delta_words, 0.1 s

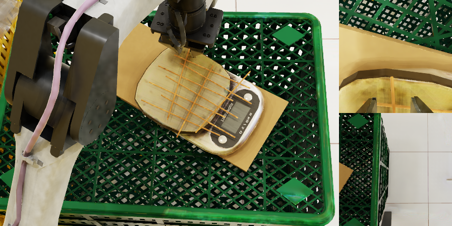R 278 420 267, 3 89 46, 100 -2 -3, 90. L -12 673 395, -1 100 -2, 95 1 -32, 23. Camera 737, -6 92 38, 100 6 0

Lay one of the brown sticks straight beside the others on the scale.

L right 2 down 9 away 5 tipaway 1 ccw 1 tipright 1 close 1
